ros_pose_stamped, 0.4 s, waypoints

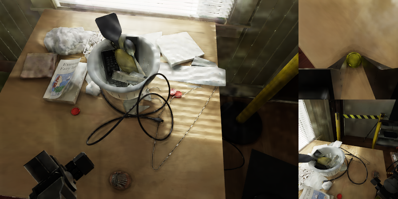R 247 289 28, 30 34 -89, 76 -64 1, 28. Camera 152 2 765, 49 6 -87, 12 -99 0
pose: {position: {x: 0.2469, y: 0.2888, z: 0.0280}, orientation: {x: -0.882, y: -0.411, z: -0.212, w: 0.092}}
gripper: {position: 0.0281}

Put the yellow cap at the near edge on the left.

pose: {position: {x: 0.2467, y: 0.2884, z: 0.0146}, orientation: {x: -0.882, y: -0.412, z: -0.212, w: 0.090}}
gripper: {position: 0.0230}
